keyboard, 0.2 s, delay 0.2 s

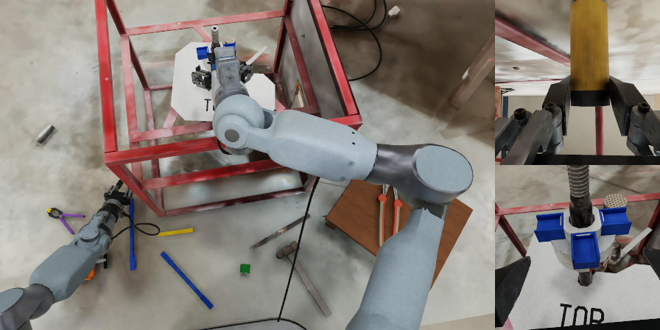R -37 723 522, -16 55 82, 98 1 18, 98. L -385 1229 368, 14 50 85, -99 0 16, 31. Camera 1297, 4 94 33, 100 -5 0

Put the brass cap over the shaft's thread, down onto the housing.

L> r13 x31
